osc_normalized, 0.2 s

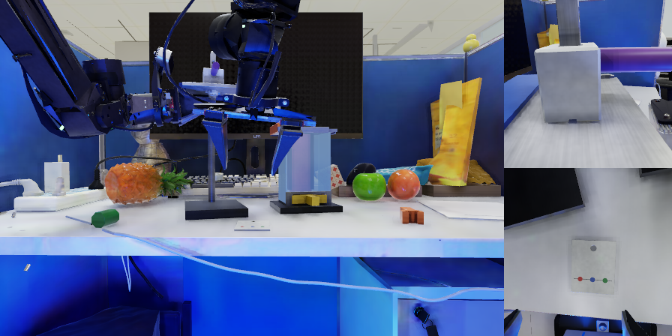R 393 -10 95, 31 10 -95, -2 -99 -12, 66. L 524 66 210, 21 -97 12, -98 -21 1, 17. Camera -38 -13 99, 100 0 -2, 0 -100 -1

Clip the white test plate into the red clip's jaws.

[-0.015, -0.003, -0.069, -0.041, 0.041, -0.003, -0.51, 0.000, 0.000, 0.000, 0.000, 0.000, 0.000, 0.96]
